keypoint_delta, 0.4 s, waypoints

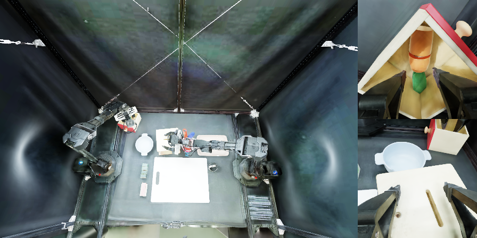R -76 1016 320, -88 41 22, 15 -17 97, 62. L -339 1083 503, 0 100 0, -87 0 -49, 39. Camera 1145, 1 91 42, 100 -2 0

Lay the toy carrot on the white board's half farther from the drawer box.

L500531499504500503496501498
